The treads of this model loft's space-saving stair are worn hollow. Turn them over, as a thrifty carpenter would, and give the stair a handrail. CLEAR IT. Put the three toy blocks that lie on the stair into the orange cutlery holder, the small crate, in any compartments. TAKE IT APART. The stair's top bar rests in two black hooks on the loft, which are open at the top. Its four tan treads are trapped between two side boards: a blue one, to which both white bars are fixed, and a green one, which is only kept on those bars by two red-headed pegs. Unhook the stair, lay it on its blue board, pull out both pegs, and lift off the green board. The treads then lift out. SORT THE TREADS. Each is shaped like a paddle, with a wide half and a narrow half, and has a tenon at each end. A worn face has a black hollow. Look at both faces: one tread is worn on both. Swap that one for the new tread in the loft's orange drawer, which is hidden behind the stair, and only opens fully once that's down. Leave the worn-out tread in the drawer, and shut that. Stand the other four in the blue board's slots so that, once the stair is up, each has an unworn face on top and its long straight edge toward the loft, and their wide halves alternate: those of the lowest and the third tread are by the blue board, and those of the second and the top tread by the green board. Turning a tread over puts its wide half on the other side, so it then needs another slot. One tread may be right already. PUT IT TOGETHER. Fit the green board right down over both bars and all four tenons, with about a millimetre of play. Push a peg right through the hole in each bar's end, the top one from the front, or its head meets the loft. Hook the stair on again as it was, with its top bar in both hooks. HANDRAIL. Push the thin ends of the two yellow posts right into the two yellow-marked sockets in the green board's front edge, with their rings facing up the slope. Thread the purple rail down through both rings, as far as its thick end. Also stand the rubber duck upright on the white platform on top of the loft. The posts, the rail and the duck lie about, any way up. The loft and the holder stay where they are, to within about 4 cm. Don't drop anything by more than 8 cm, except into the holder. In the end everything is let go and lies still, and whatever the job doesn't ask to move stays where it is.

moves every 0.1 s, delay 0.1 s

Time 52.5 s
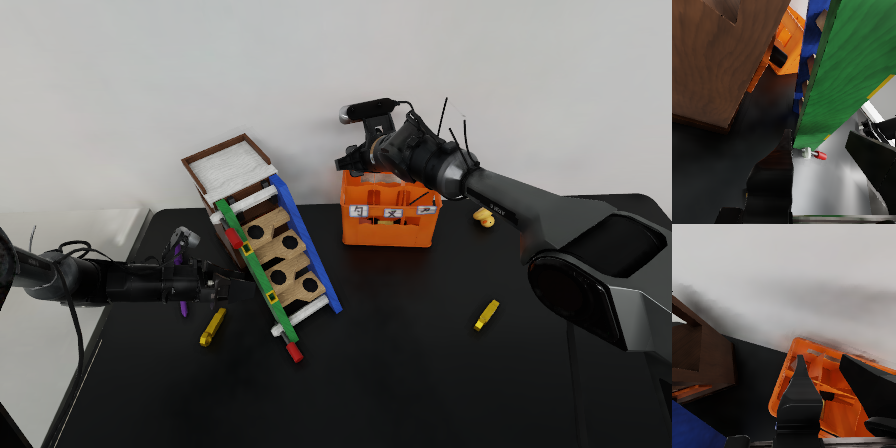C549 R508612390476564573595500530043 L456634333584547526551445434068

L503500500
L503500500
L502500500
L502500500
L502500500
L502500500
L502500500
L502501500
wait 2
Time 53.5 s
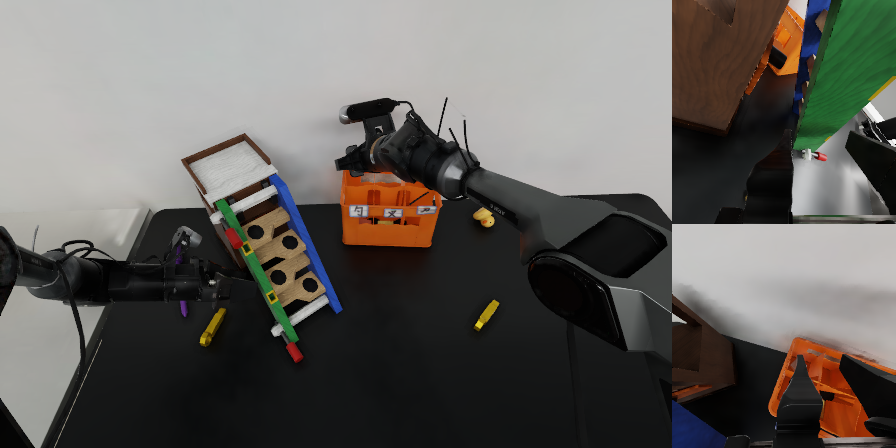C549 R508612390476564573595500530043 L457634333584547525551445434068

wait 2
L502501500
L504502500500501499500
L506504501
L508505502
L508504502
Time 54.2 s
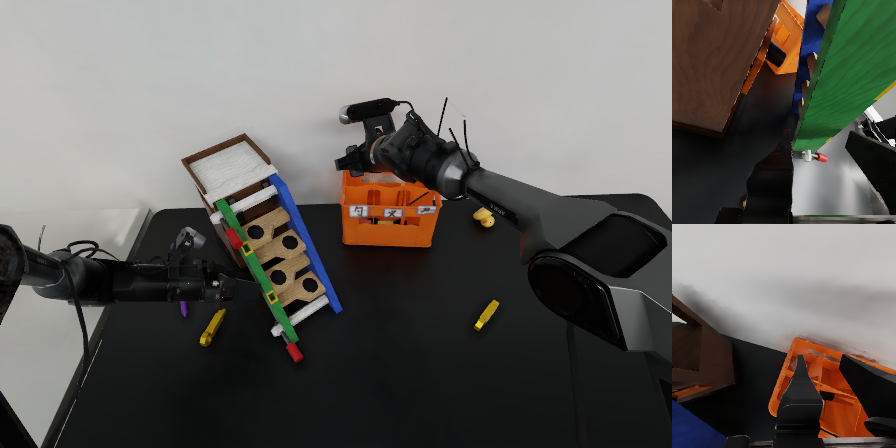C549 R508612390476564573595500530043 L458635333585547524550444434068

L507504503500501499500
L506504503
L505504502
L505503502
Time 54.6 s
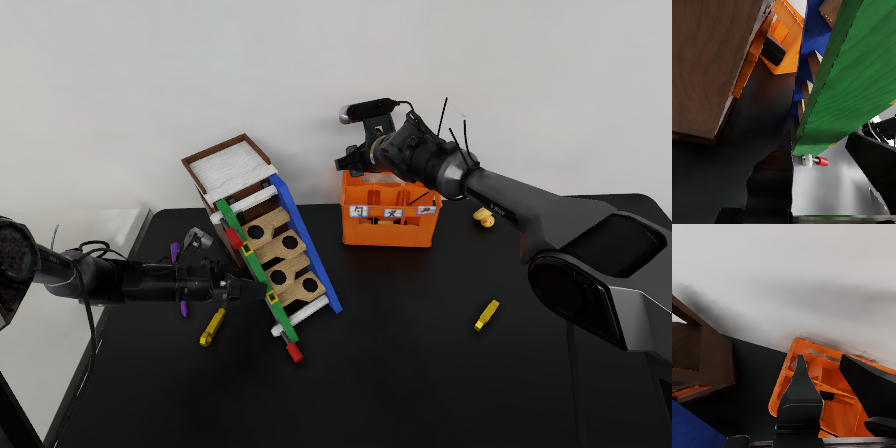C549 R508612390476564573595500530043 L461636334586546523548443433068

L504503502
L502502502
L500502501
L499502501
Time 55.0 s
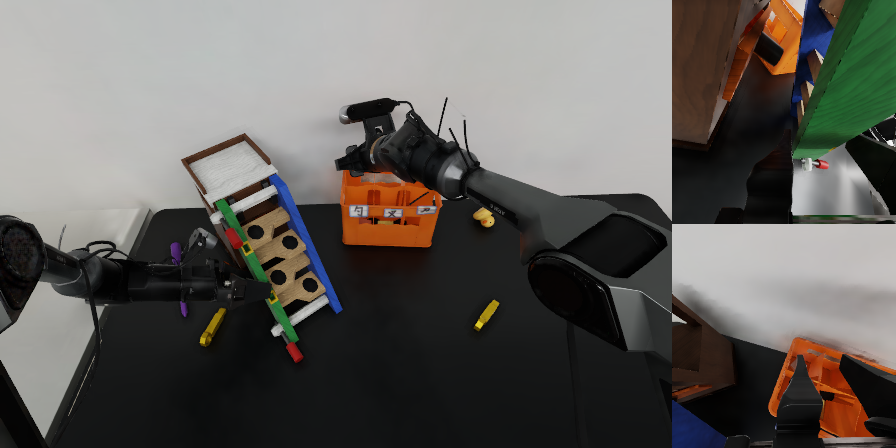C549 R508612390476564573595500530043 L462636334586545523547443433068

L498502501
L498502501
L498502501
L498502501
L498502501
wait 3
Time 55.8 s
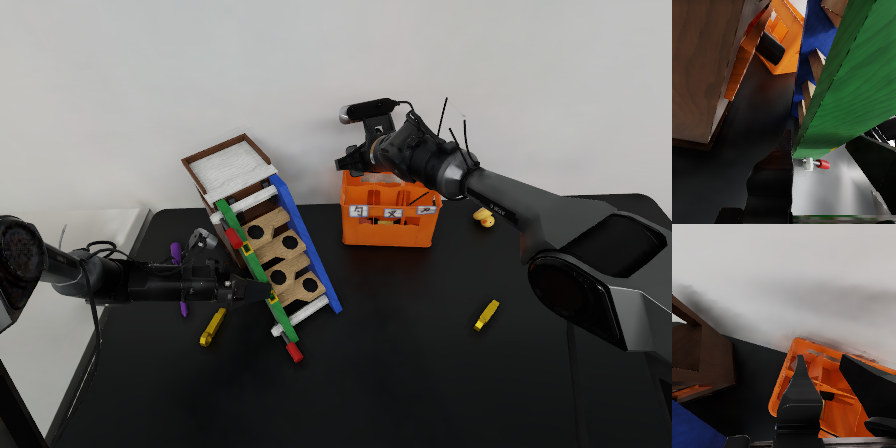C549 R508612390476564573595500530043 L462637334586546523548443433068

hold
hold
L500499500500500500460
L500499500500500500460
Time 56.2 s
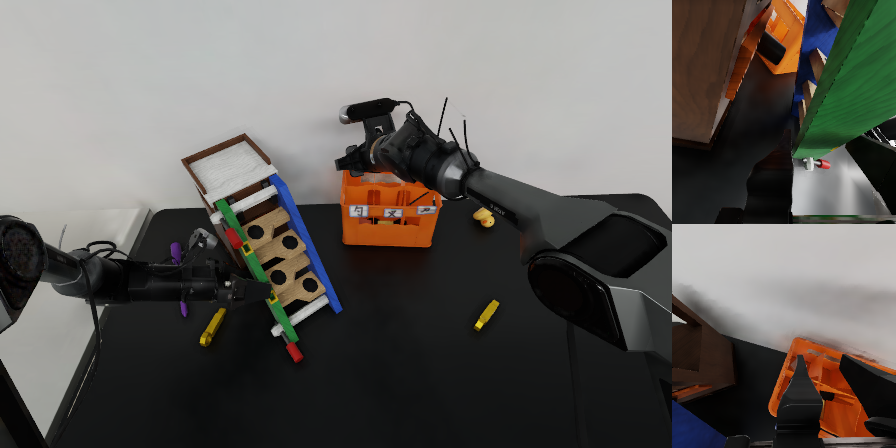C549 R508612390476564573595500530043 L462637334586546523548443433062

L500499500500500500460
L500501500500499501460
L500501500500499501460
L499501500500499501460
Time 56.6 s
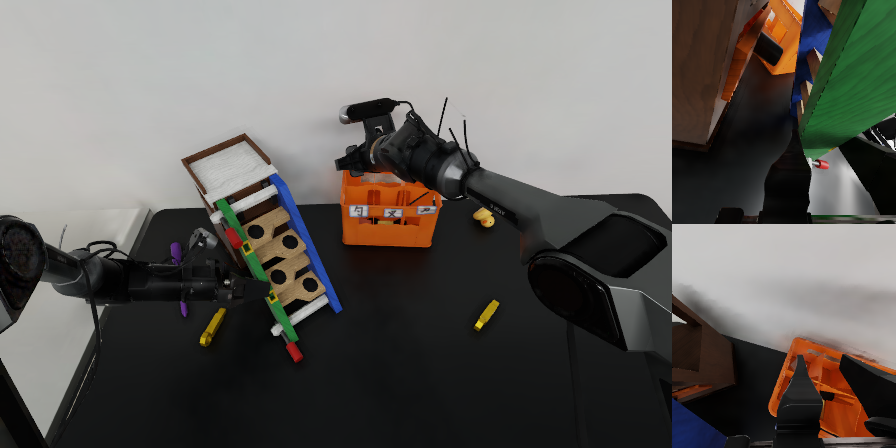C549 R508612390476564573595500530043 L462636334586545523547443433051

L499500501
L499498501
L499495501
L499491500
L499488500
L500486499
L501486499
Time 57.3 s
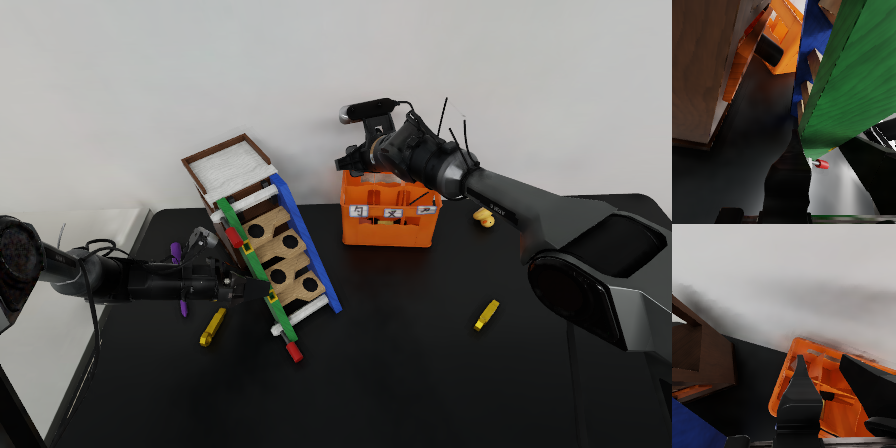C549 R508612390476564573595500530043 L462636334585547523549444433051

L501486499
L502487499
L503488498
L503488498
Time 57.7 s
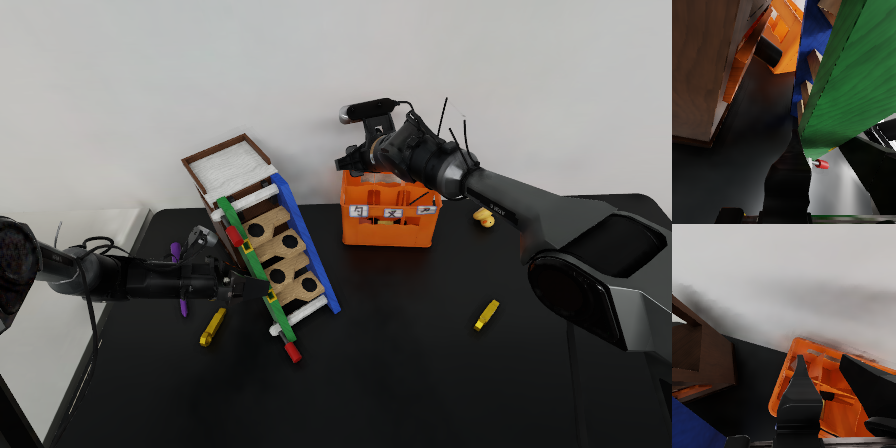C549 R508612390476564573595500530043 L462635334585548523550444434051

L504488498502501497490
L504489498502501497490
L504489497502501497490
L504489497502501497490
L504489497502501497490
L504489497502501498490
L505489497502501498490
L504490498502501498490
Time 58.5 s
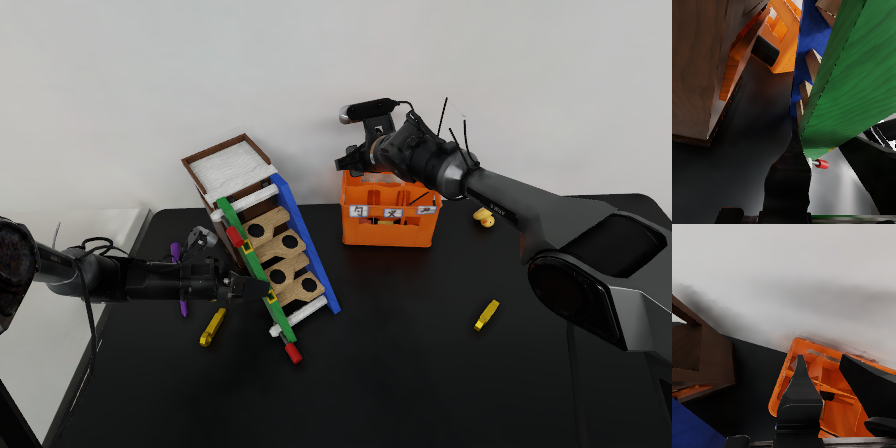C549 R508612390476564573595500530043 L462635333585548523550444434051

L503491499502501498490
L502491500
L503491500
L503491500502501498490
L503491500
L502491500502501498490
L502491500
L502491500
L503491500502501498490
L503491500502501498490
L503492500
L502492500
L502492500
L502493500
L502493499
L503493499
L503494499
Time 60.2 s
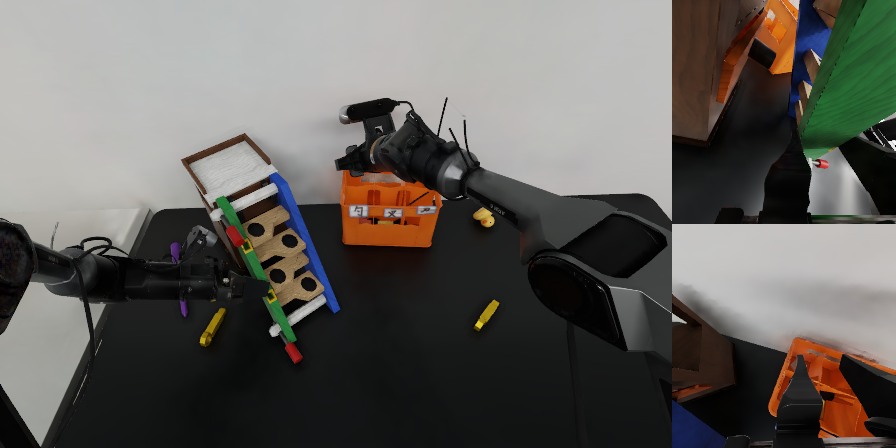C549 R508612390476564573595500530043 L462634333584548523550444434051

L502494499
L502495499
L502494499
L503494499
L503492499
L503491498
L504490497
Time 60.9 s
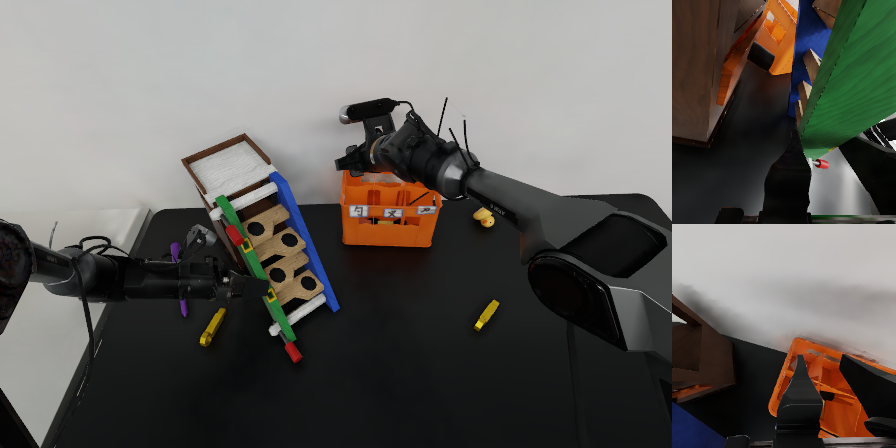C549 R508612390476564573595500530043 L462633333584548524550445433051

L505490496
L507491493
L509492490
L513490484
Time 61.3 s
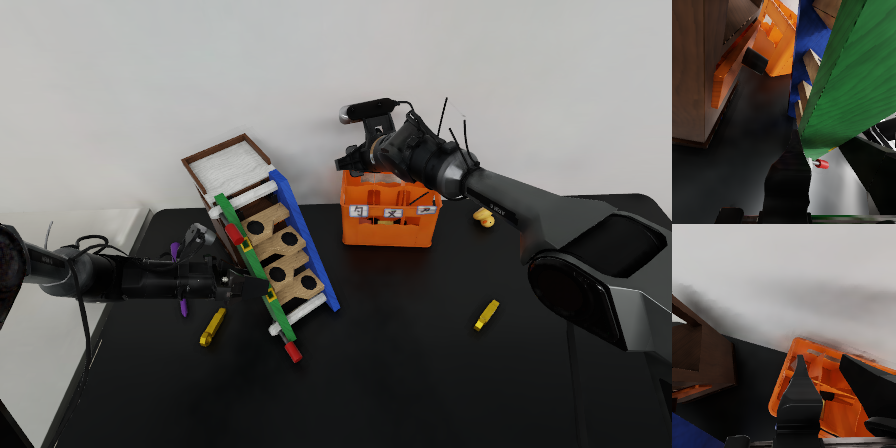C549 R508612390476564573595500530043 L463632332584548524550445433051

L516488481
L519484478499500498490
L521483477498501499490
L520482477494502502490
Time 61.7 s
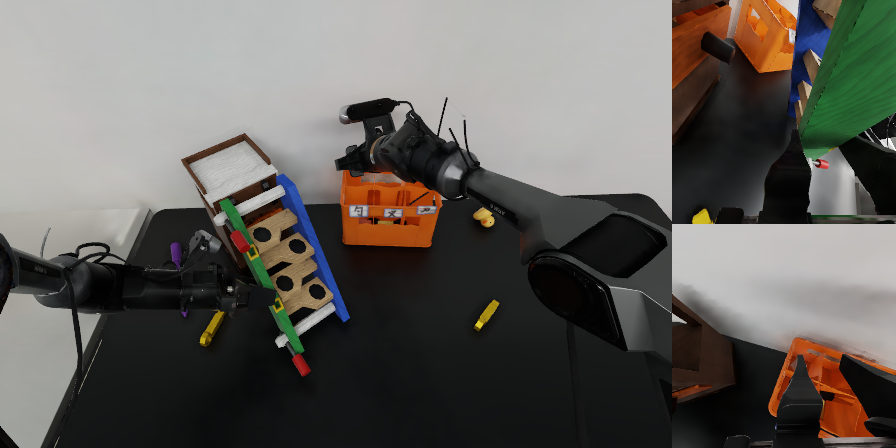C549 R508612390476564573595500530043 L468629325585548522549444433051

L519482478489502505490
L515483481485501509490
L512485481482501513490
L508484485484498515490
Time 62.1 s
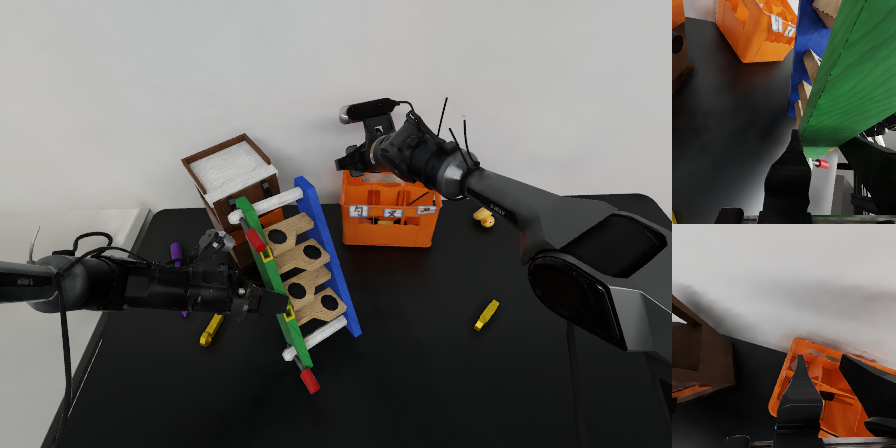C549 R508612390476564573595500530043 L474623318582555515552440439051

L504482491486495517490
L501480497489491517490
L500480501491488516490
L504483502490486513490
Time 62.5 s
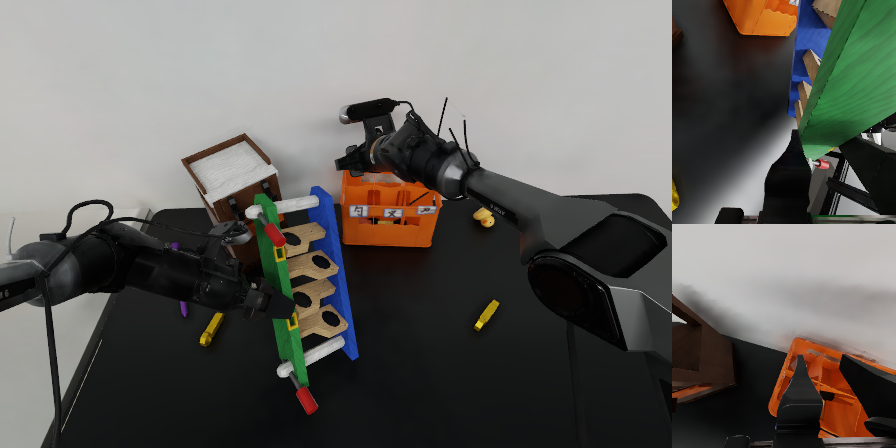C549 R508612390476564573595500530043 L476617313571571506564441451051

L508487503489484509490
L515492502486484505490
L519495502485483502490
L522496502484483501490
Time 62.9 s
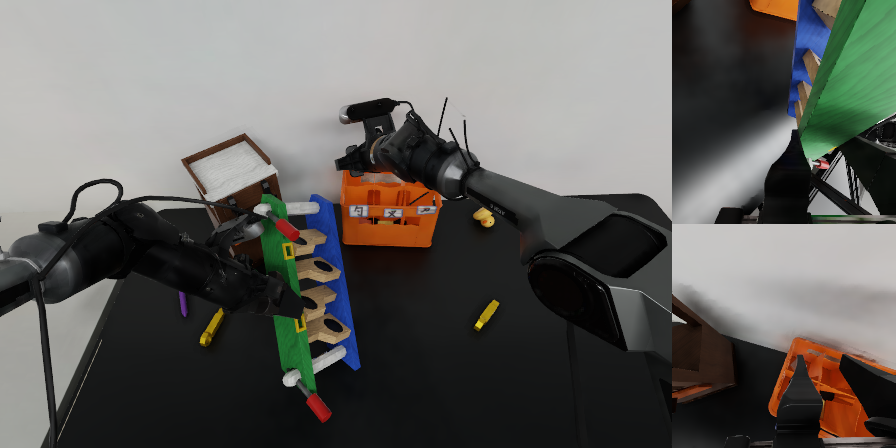C549 R508612390476564573595500530043 L479614309563578502575441470051

L524497501484483501490
L525499500483483502490
L525500498483483502490
L525500497483483503490
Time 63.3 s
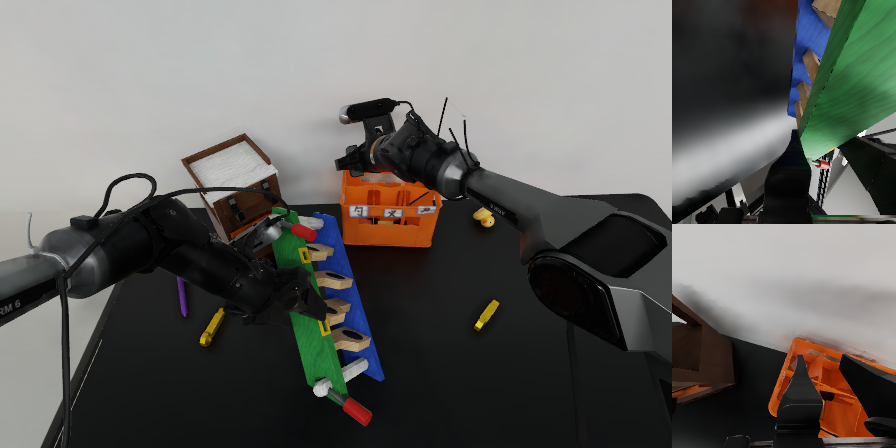C549 R508612390476564573595500530043 L487614306562579495578438496051

L525500496483483503490
L525500496483483504490
L524500495483483505490
L524500494483483506490
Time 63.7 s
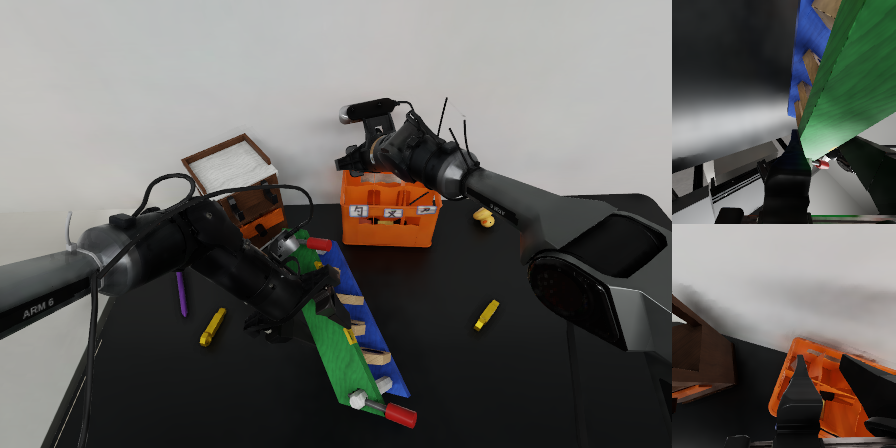C549 R508612390476564573595500530043 L495614301560579487580444522051

L524500493484483506490
L525501492485483506490
L525501492485482507490
L525501491485482508490
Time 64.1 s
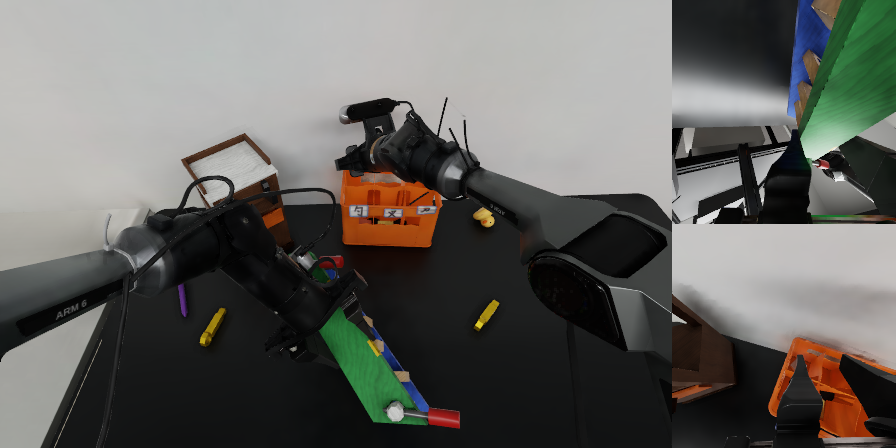C549 R508612390476564573595500530043 L502615295556580480578457546051

L524501490485482508490
L524501489486482509490
L524501488486482509490
L523502487487482510490
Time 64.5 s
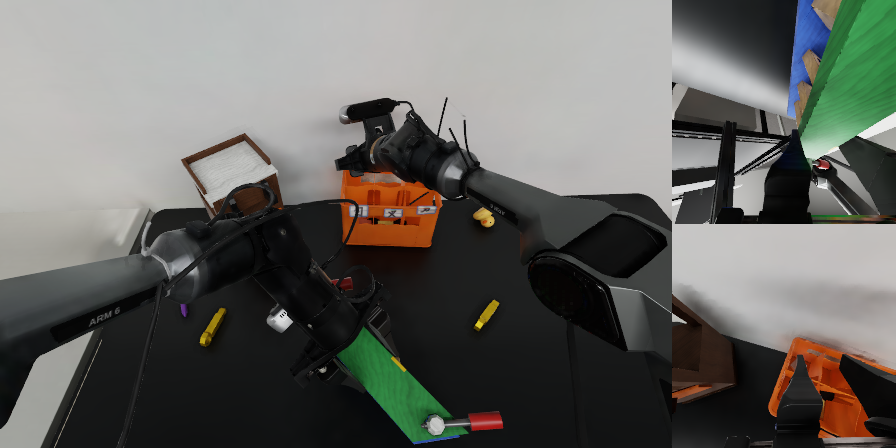C549 R508612390476564573595500530043 L509615289552581474572475565051

L522502488488482509490
L516502495493487506490
L513506499496489505490
L511509502498492504490
